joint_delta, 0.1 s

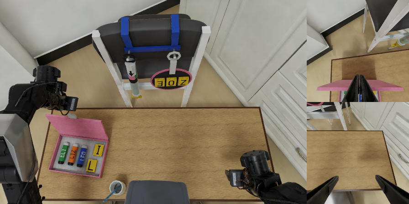R joints 20 75 -30 8 -12 14, 240 -282 501, 34 1 -94, 2 -100 -1, 79. L joints 1 117 -114 52 -3 7, 472 338 544, 30 -4 -95, -11 -99 0, 3. Camera 160 -1 1276, 41 3 -91, 2 -100 -2

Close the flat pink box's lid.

R500500500500500500501 L500500500500500500499
